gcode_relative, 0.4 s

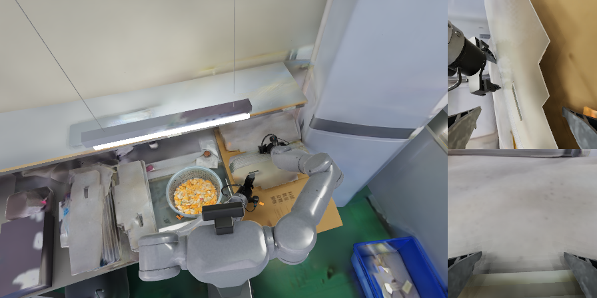R 610 -291 24, 74 7 -67, 9 -100 0, 82. L 398 -161 50, 78 -50 -39, -33 21 -92, 82. Camera -184 7 1273, 54 -4 -84, -11 -99 -3

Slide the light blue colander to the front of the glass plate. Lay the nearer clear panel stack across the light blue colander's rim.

T1 G91 G1 X0.0 Y-0.7 Z0.5 A0.0 B0.0 C0.0 S81.8
T2 G91 G1 X-3.5 Y4.6 Z9.6 A-5.1 B-0.4 C0.6 S6.3
